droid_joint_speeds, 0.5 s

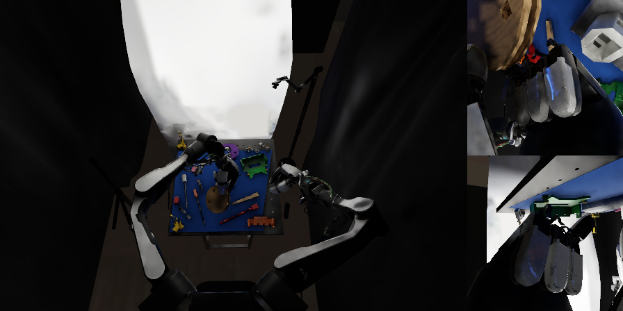R joints -52 -44 61 5 27 -7, 411 -197 73, -2 97 -23, -96 5 27, 28, tips 47 100 66, 49 46 72, 27 75 4, 40 74 -11, 54 71 -26. L joints 3 -96 101 -23 75 50, 349 8 135, -92 -35 -16, 34 -52 -78, 15, tips 31 -95 69, 28 -55 72, 13 -73 13, 26 -76 -3, 41 -77 -15. Camera -139 -24 1206, 53 0 -85, 0 -100 0

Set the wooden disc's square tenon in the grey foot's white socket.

[0.34, 0.01, -0.03, 0.23, -0.69, 0.19, 0.74, 0.000, 0.000, 0.000, 0.000, 0.000, 0.000, 0.000, 0.000, 0.000, 0.000, 0.000, 0.000, 0.000, 0.000, 0.000, 0.04, 0.14, 0.08, -0.14, -0.09, -0.44, 1.00, 0.000, 0.000, 0.000, 0.000, 0.000, 0.000, 0.000, 0.000, 0.000, 0.000, 0.000, 0.000, 0.000, 0.000, 0.000]
